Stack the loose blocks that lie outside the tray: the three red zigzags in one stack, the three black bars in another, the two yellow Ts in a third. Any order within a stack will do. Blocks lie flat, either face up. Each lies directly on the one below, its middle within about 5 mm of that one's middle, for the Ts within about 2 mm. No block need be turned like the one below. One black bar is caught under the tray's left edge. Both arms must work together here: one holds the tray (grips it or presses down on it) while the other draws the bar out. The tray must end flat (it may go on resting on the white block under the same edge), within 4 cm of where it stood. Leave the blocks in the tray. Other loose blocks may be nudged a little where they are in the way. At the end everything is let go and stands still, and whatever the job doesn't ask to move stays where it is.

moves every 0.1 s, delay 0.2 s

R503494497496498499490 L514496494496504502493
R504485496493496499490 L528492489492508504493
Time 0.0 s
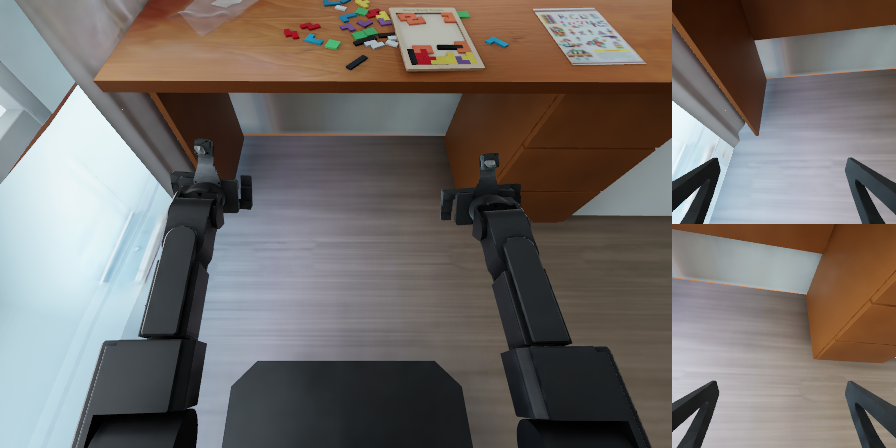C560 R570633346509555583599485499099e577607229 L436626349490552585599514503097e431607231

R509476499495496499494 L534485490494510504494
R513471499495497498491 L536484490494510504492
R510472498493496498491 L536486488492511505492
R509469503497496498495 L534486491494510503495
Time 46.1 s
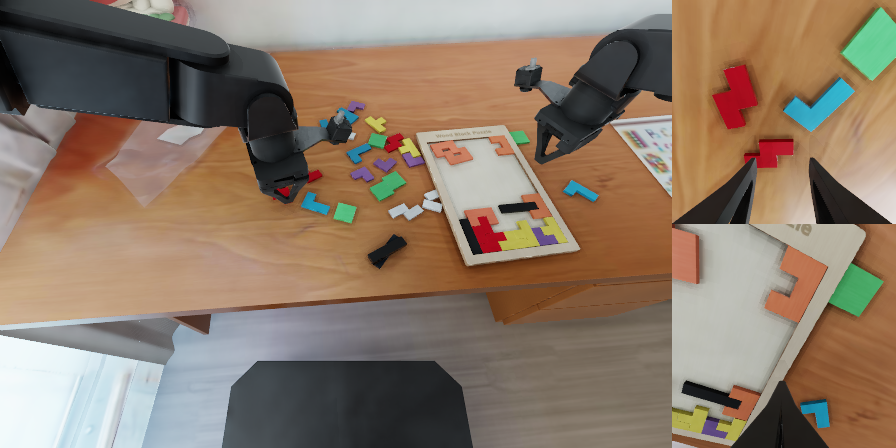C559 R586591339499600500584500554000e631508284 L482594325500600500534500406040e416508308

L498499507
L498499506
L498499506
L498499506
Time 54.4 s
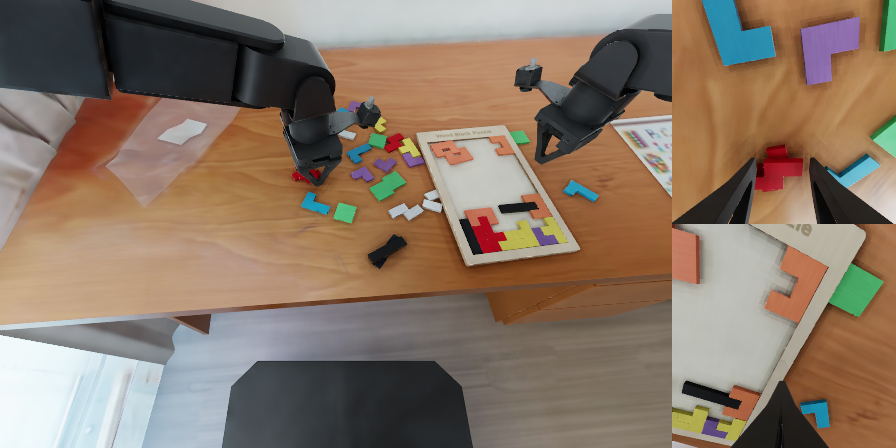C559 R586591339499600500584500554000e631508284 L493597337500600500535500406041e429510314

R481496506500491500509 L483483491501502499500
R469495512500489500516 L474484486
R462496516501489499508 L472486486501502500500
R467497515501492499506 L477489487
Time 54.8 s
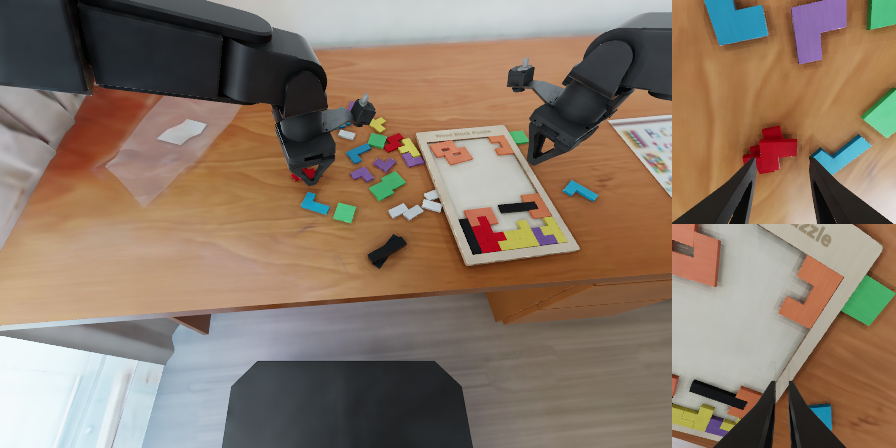C559 R582590339498600499580502560011e629508286 L490594334500600499534499406041e425508312

R468497515501493500510 L476489486e473495485
R467497516501493500510 L474489484501502500500e469496482
R463497517501492500506 L473489484
R461498516501491500510 L475488483500502498500
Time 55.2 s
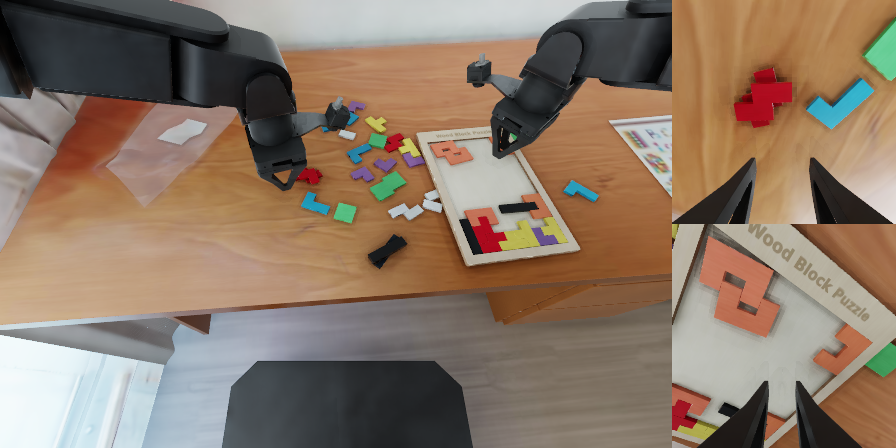C559 R570590343499600499573501569023e621508295 L480592329499600499532500405041e415506307

R462499516501492500509 L473486484501503499500
R464499515500493500506 L471486486
R463501514500492500510e467498521 L472489484
R462502514500492500510e465499520 L472490483501502500500
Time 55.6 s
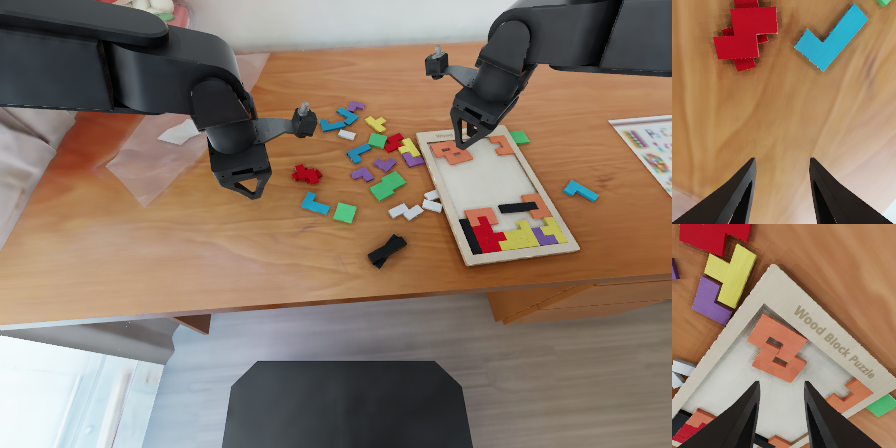C559 R556589349499600500564501577034e611508303 L469589324500600499530499405041e404504299

R464502514500493499506 L473490483
R465501515500492500510 L471488483501502500500e471498469
R467502513500491500509 L472488483e472499468
R476504510500494500506 L481489488
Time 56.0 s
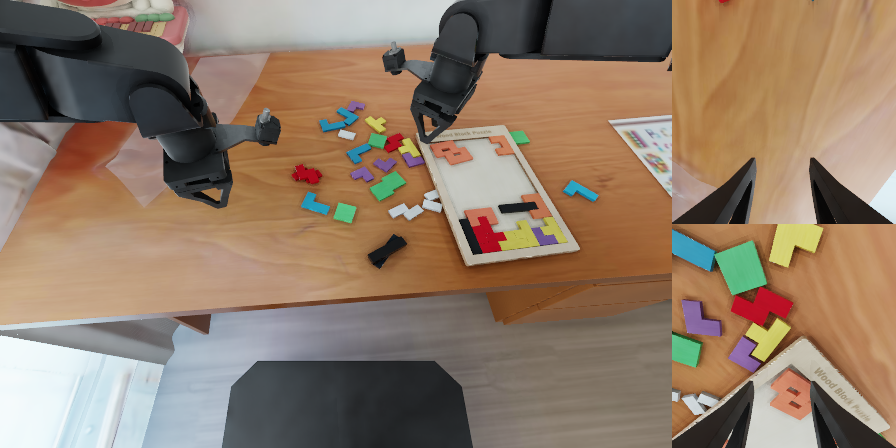C559 R542589354499600500554501584045e599508310 L458586318499600499528500404041e395502291

R482505508500496500510 L486489491501501499500
R486505506500498500510 L487488492
R487506505500498500506 L486488494502501499500
R500500500500500500500 L500500500500500500500
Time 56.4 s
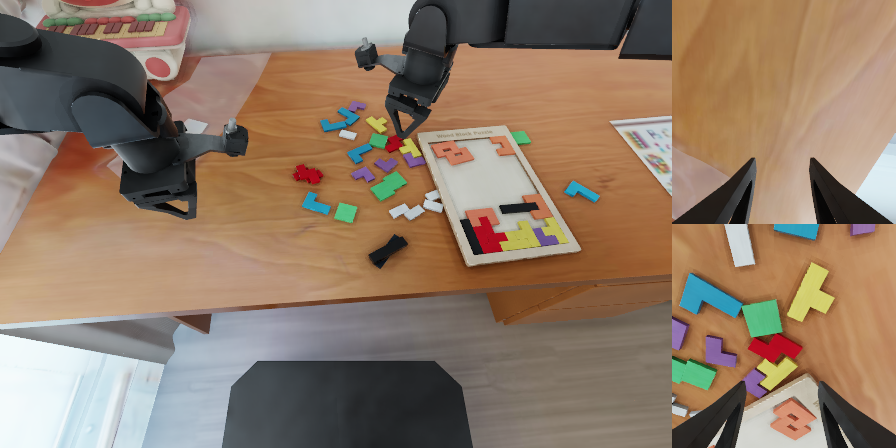C559 R533589357499600500547500588058e591508314 L451585313499600498527498404041e388502283

R500500500500500500500 L500500500500500500500
L502499502
L501498502
L501498501e500499500
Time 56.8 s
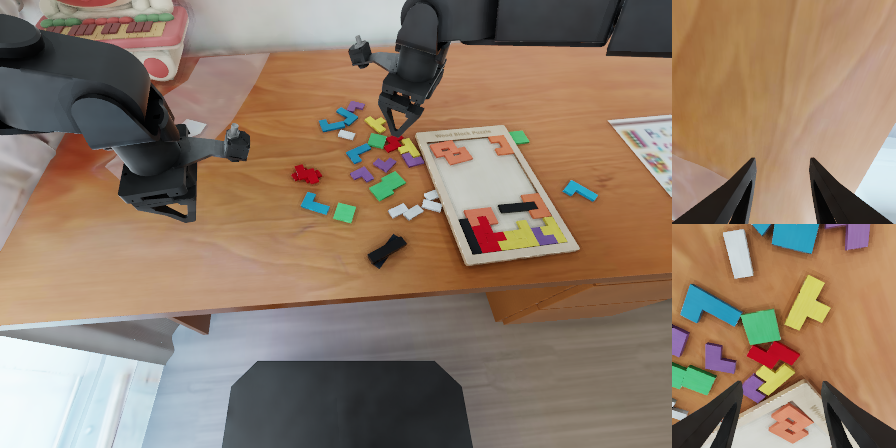C559 R532589358499600500546500589061e589508314 L451585312499600497523497403041e388503283

hold
L500498501
L500498502
R500502499 L500498501
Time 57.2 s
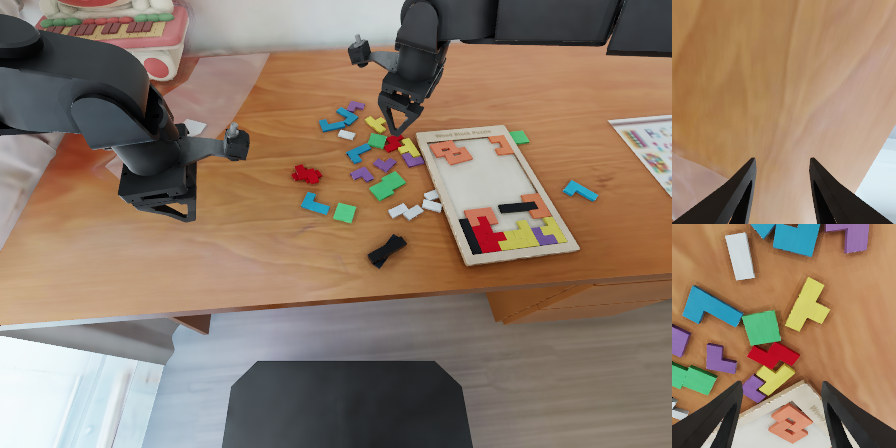C559 R531588359499600501546500589061e589508314 L451585312499600497523497403041e388503283

R500502499 L500498501
R499504498 L506497498502499499500
R497505498499499499500 L512497495504499498500
R496506498 L519496485502502498500
R496505499 L524495476500503499500
R496509500e490499503 L525495472499504499500
R496511500e489500503 L523495472499505499500
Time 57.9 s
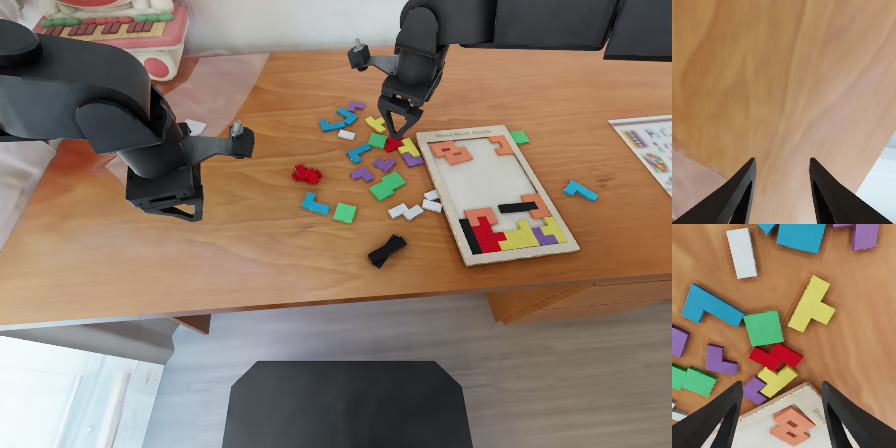C559 R531590358499600500546500589061e589509314 L453584312500600501528501404041e388503283

R498510499 L517496476499503499500
R497505501 L514497480499503499500
R497506500 L511497482499503499500
R497507499 L509497485
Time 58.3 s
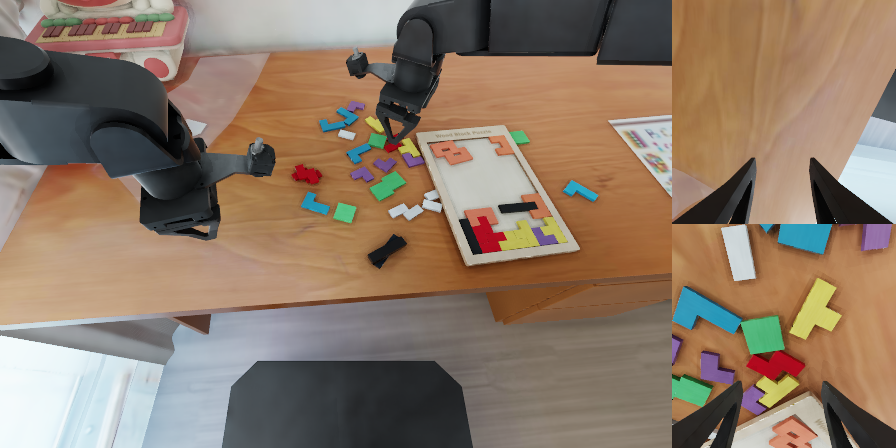C559 R531593358499600500545500589061e587509315 L461583304500600501527501404041e391503286

R497506498 L508497487
R497505499 L508498488
R497504500 L507498490
R497505500 L506498490
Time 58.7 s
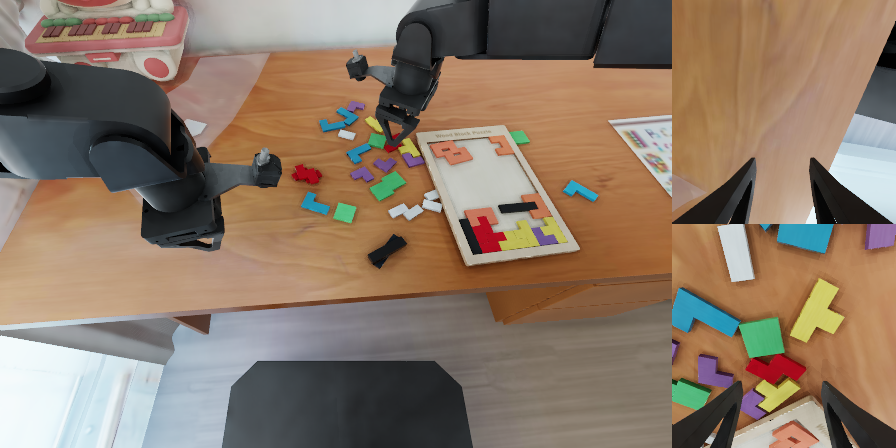C559 R531594358499600500546500589061e587510315 L463583300500600501526501404041e391504287

R498505499 L506498490e504496504
R498505499 L506498490e505496505
R498504499 L504498491
R498503500 L502497495
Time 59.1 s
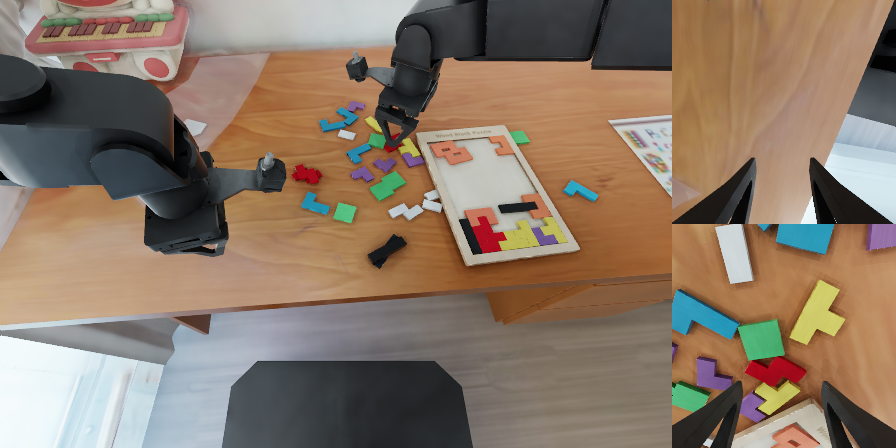C559 R531594358499600500546501589061e586511315 L465582298501600501526501403041e392504288

R498503500 L501498496
R498503500 L501498496
R498502499 L501498496
L501498497
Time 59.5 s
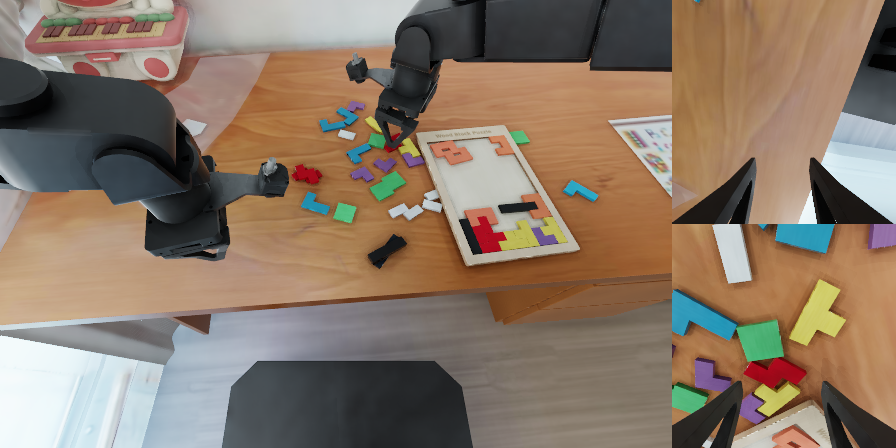C559 R531595358499600500546500589061e586511315 L465582297501600501526500403041e393503289

L501499497
hold
hold
hold
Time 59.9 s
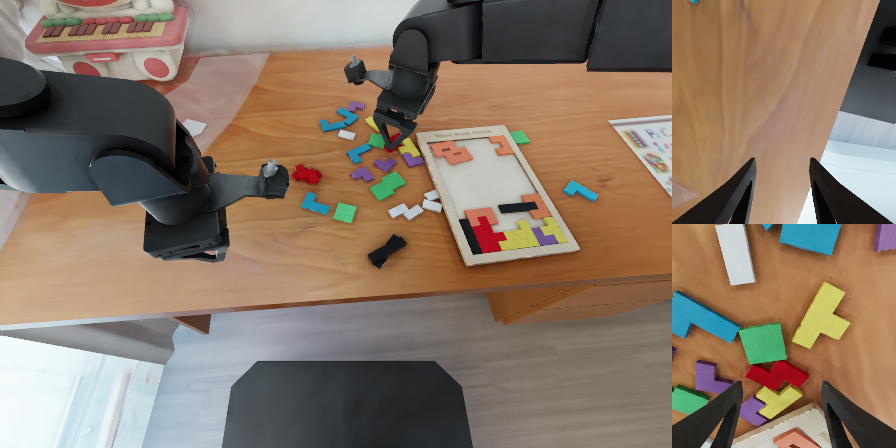C559 R530595358500600500545500589061e586511316 L465582296501600500525500403041e393503289

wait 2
R498503499
R496505498
R497505497
R499505498
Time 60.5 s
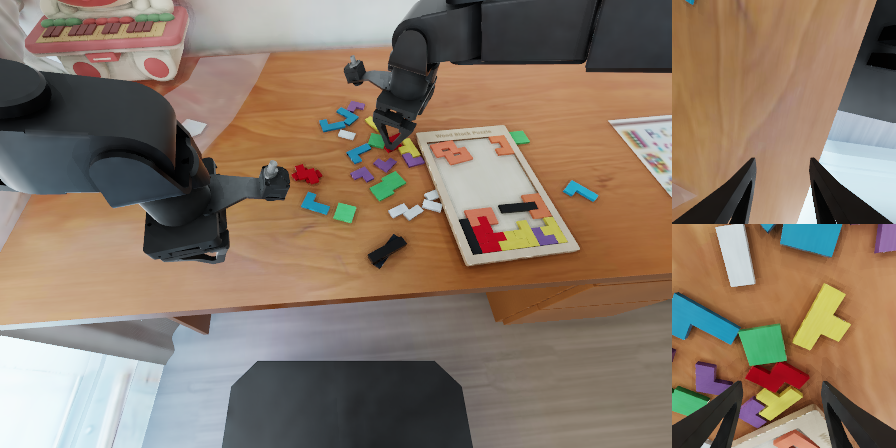C559 R530596358500600500545500589061e585511316 L465582296501600500524500403041e393503289

R500505500
R500505500
R500505500
R500504500
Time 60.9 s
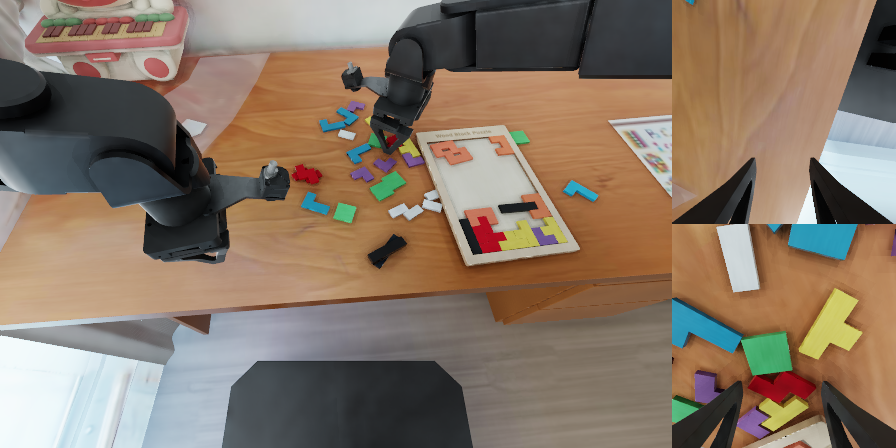C559 R529598357500600500545500589061e585512316 L465582296501600500524500403041e393503289

R501502500
R500502500
R501503500
R500503500
R500503500
R500503500
R501502500
R500502500
R501503500
R501503500
R500503500
R500503500
R500502500
R500502500500500500483
R500501500500500500483
R501501499499500500490
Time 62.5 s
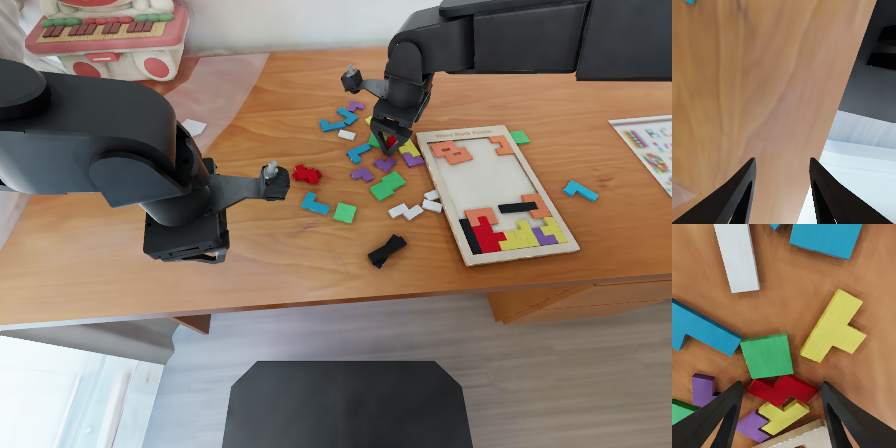C559 R529599357500600500545500589057e584513316 L465582296501600500524500403041e393503289

R501498500500500500493
R501497500500501500493
R500496500500500500493
R499494500
R499493501
R499488501
R499484501
R490475497
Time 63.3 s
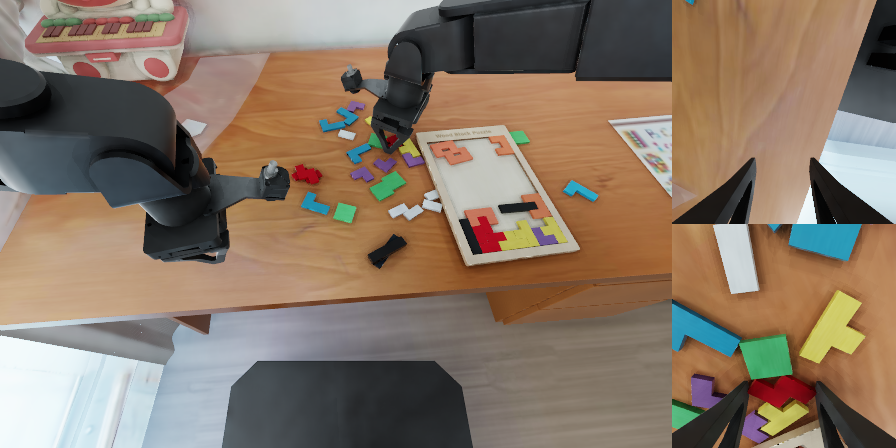C559 R529599357500600500545500589051e584513316 L465582296501600500524500403041e393503289

R482464494
R470463489
R461470484501498502490
R464480482500497502490
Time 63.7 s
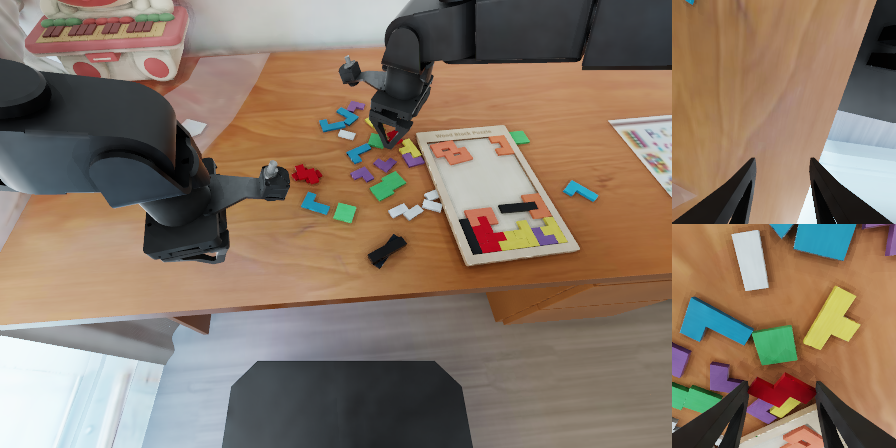C559 R527593356502600499547500588051e584510316 L465582296501600500524500403041e393503289

R464485481500497502504
R466487483
R466488483500497501490e478488503
R463489481500497502490e475488503
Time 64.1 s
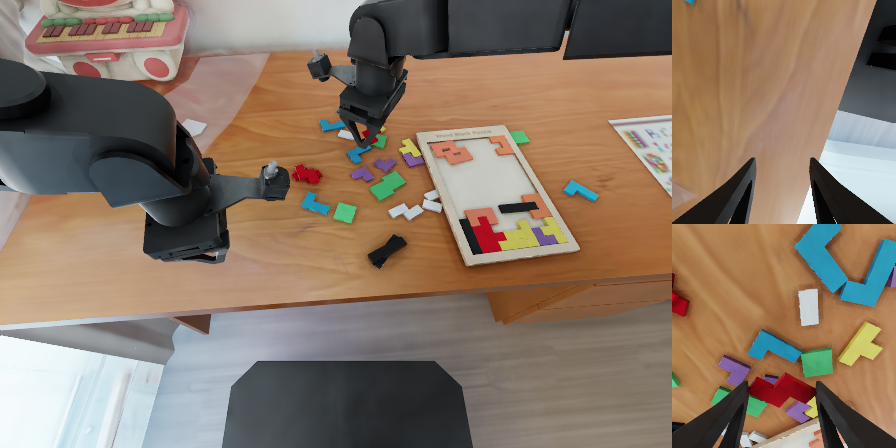C559 R515589350501600499547500588051e578507317 L465582296501600500524500403041e393503289

R466490484502498500504
R470493483
R470495482500498500490
R473496484
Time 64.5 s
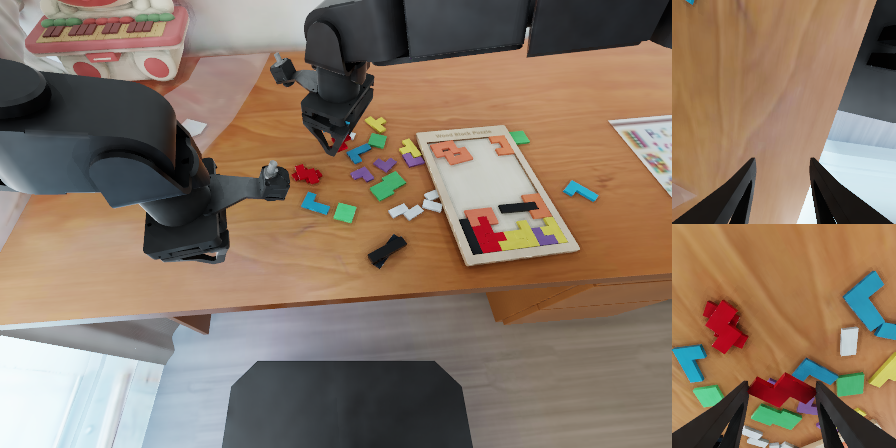C559 R502588345500600500547500588051e568506318 L465582296501600500524500403041e393503289

R478496486499498501504
R482497488
R485498490499499501490
R487499491
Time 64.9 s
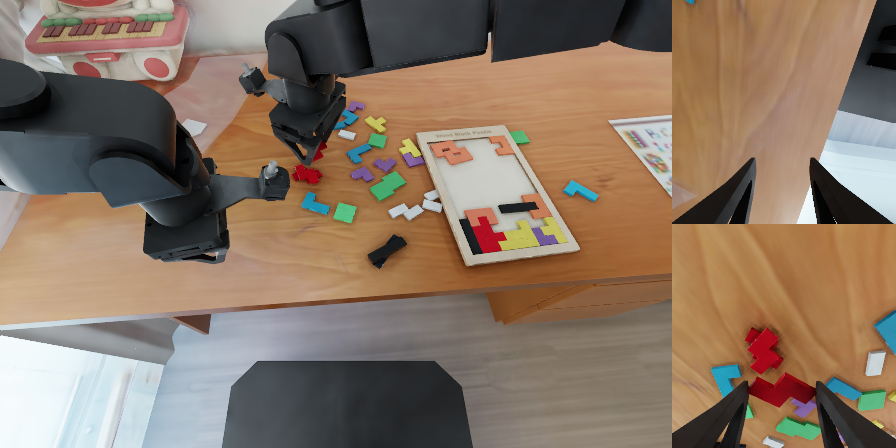C559 R493588340501600501545499589051e561506319 L465582296501600500524500403041e393503289

R492503493499500501504e492497500
R496505495e496498500
R501505498499500500490
R500502500
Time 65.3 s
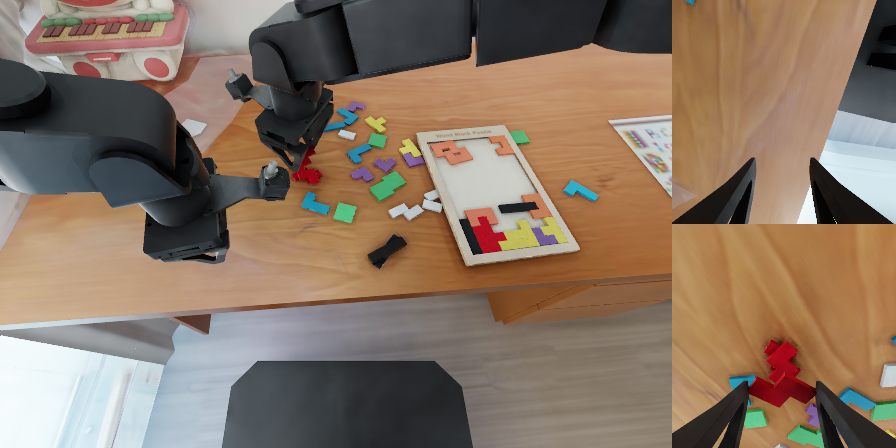C559 R489589338500600500545500589051e557506319 L465582296501600500524500403041e393503289

R501504500499500500504
R501506500
R501505500500501500490
R500503499
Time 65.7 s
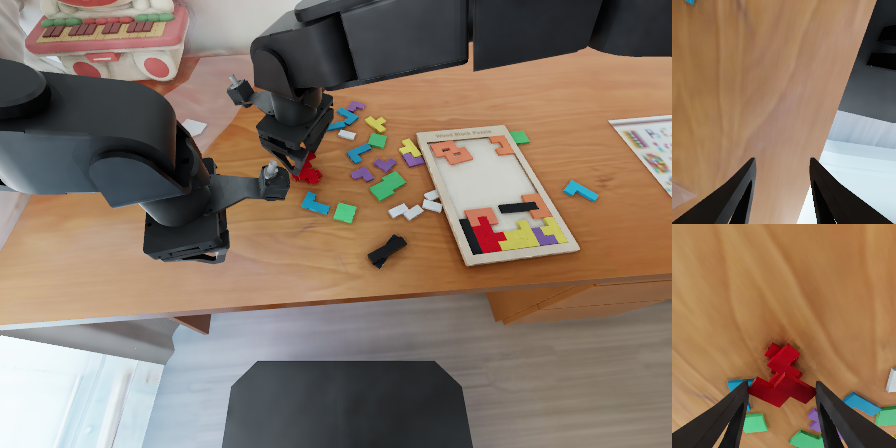C559 R489590338500600500545500589051e557507319 L465582296501600500524500403041e393503289

R500502499500500500504
hold
R500501499500499500490
hold
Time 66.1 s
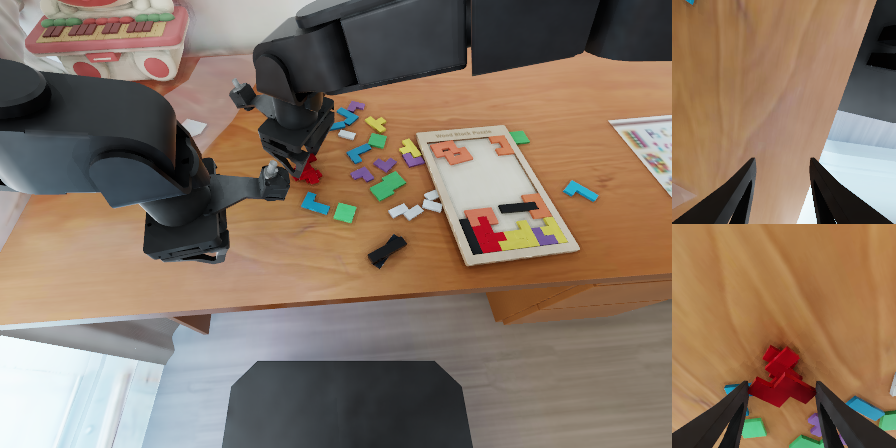C559 R489592338500600500545500589051e557508319 L465582296501600500524500403041e393503289

R500499499500500500504
hold
R500502498499500500490
R501505497
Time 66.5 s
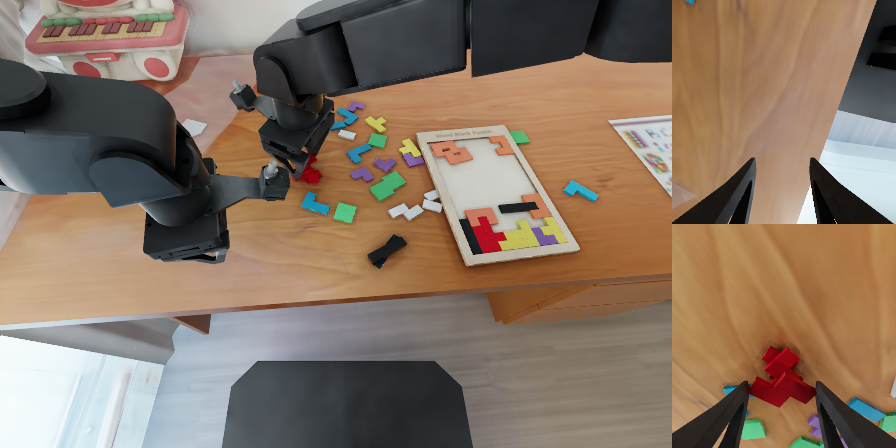C559 R489592338500600500545500589051e557508319 L465582296501600500524500403041e393503289

R501507498500500500504
R502508499
R501506499500500500490
R501505500
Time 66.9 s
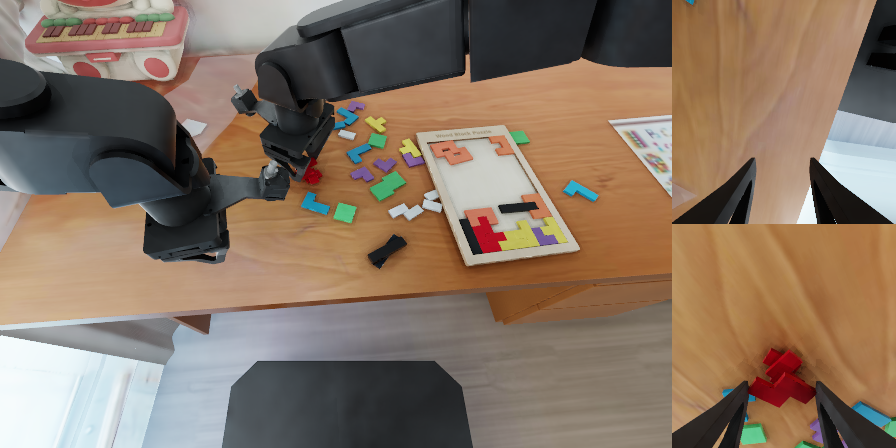C559 R489594337500600500545500589051e557509319 L465582296501600500524500403041e393503289

R500504500500500500504
R501502501
R500501501500500500490
hold
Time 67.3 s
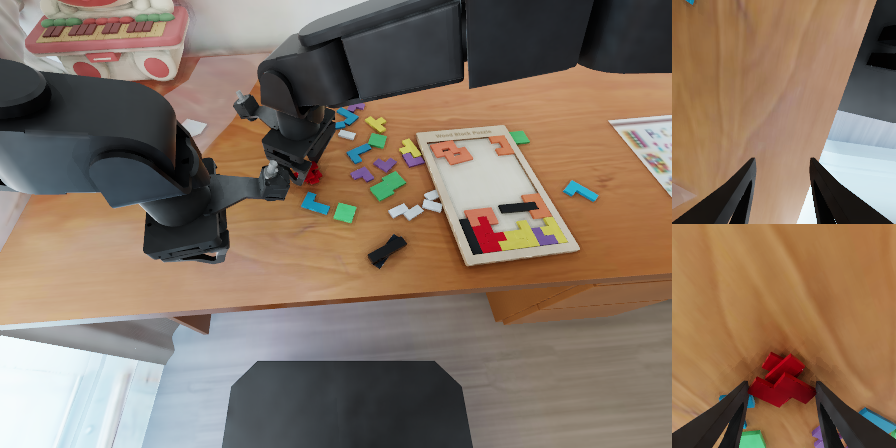C559 R490596337500600500545500589051e556510319 L465582296501600500524500403041e393503289

R500500501500501500504
R500500501
R500500500500500500490
hold
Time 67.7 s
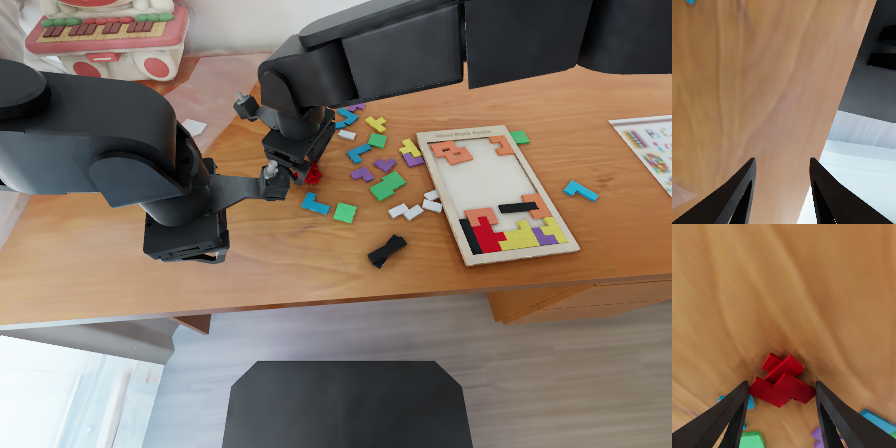C559 R490596337500600500545500590051e556510319 L465582296501600500524500403041e393503289

R500499501500500500504
R501500500
R502501501500501500490
R502501500
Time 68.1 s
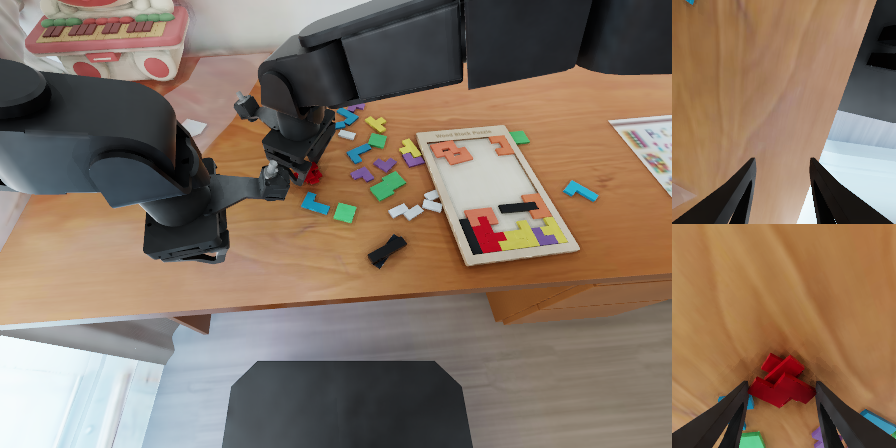C559 R490596337500600500545500589051e556511319 L465582296501600500524500403041e393503289

R502501500500500500504
R502500500
R502500500500500500490
R502500500
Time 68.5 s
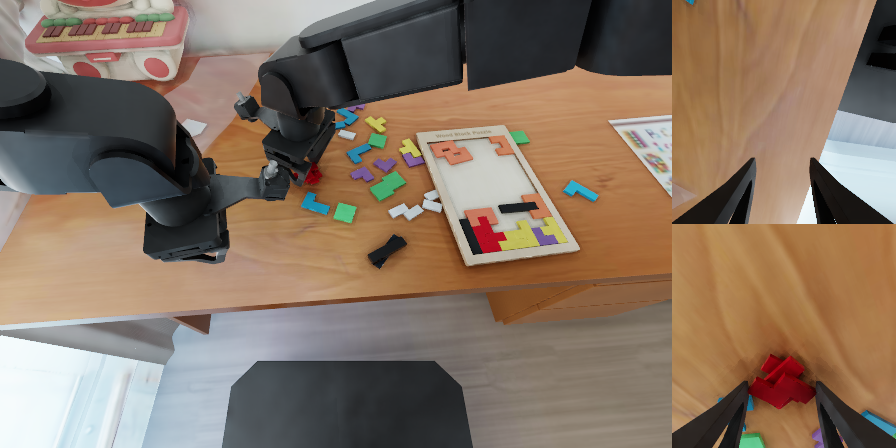C559 R490596337500600500545500589051e556511319 L465582296501600500524500403041e393503289

R502500500500500500504
R502500500
R502500500500500500490
R502500501
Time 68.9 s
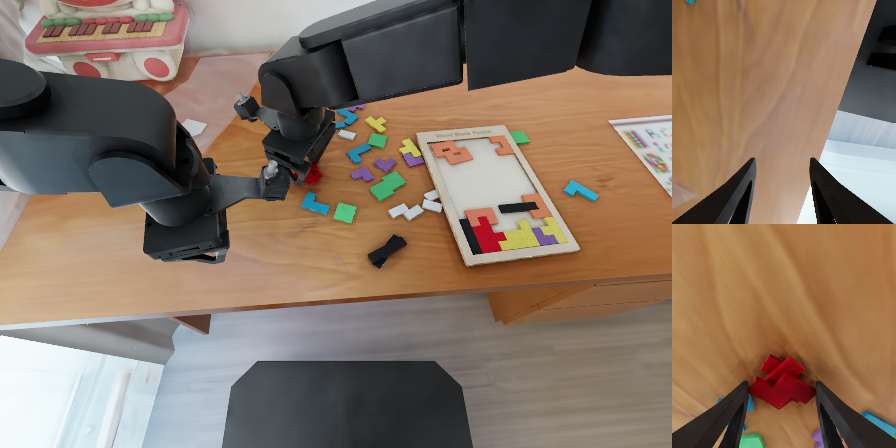C559 R490596337499600500545500589051e556511319 L465582296501600500524500403041e393503289

R502500500500500500504
R503500500
R504501499500500500490
R503500499
